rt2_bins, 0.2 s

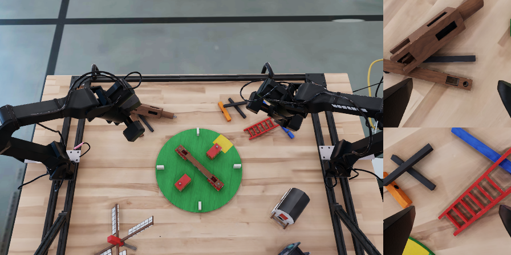R 169 -228 96, 31 19 -93, -34 -90 -29, 80. L 158 228 100, 26 -33 -91, -81 -59 -2, 80. Camera -297 26 1022, 41 0 -91, -1 -100 -1

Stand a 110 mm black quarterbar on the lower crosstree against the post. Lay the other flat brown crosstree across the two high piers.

0 144 132 124 144 162 100 59 137 118 126 152 119 90 23
